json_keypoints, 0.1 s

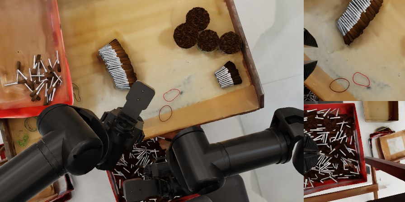R 224 95 -63, 6 33 -94, 99 -11 2, 4. L 387 103 60, 19 -17 -97, -72 -69 -2, 22. Camera 371 64 1062, 4 -2 -100, -26 -97 1
{"right": {"points": [217.1, 56.1, 50.5, 211.6, 96.8, -62.9, 235.9, 94.0, -62.5]}, "left": {"points": [364.5, 123.7, 176.4, 371.9, 88.4, 59.9, 402.5, 117.8, 60.7]}}

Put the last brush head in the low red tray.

{"right": {"points": [208.3, 53.0, 12.0, 209.0, 94.9, -100.9, 228.4, 89.9, -100.9]}, "left": {"points": [370.9, 90.9, 177.7, 372.1, 56.7, 60.7, 405.7, 83.6, 61.1]}}
